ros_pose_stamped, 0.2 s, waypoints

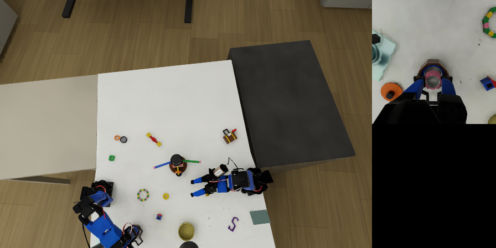R 1 -66 61, 3 98 -19, 86 -12 -49, 47. L -149 183 46, 2 2 -100, 58 -81 -1, 27. Camera -25 -43 894, 33 -1 -94, -8 -100 -1
right_pose: {position: {x: 0.0009, y: -0.0663, z: 0.0614}, orientation: {x: -0.676, y: -0.375, z: -0.325, w: 0.545}}
right_gripper: {position: 0.0465}
left_pose: {position: {x: -0.1487, y: 0.1833, z: 0.0456}, orientation: {x: -0.952, y: -0.306, z: -0.014, w: 0.008}}
left_gripper: {position: 0.0270}

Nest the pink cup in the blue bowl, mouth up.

right_pose: {position: {x: 0.0009, y: -0.0662, z: 0.0618}, orientation: {x: -0.676, y: -0.375, z: -0.325, w: 0.544}}
right_gripper: {position: 0.0474}
left_pose: {position: {x: -0.1467, y: 0.1831, z: 0.0356}, orientation: {x: -0.949, y: -0.314, z: -0.013, w: 0.008}}
left_gripper: {position: 0.0178}
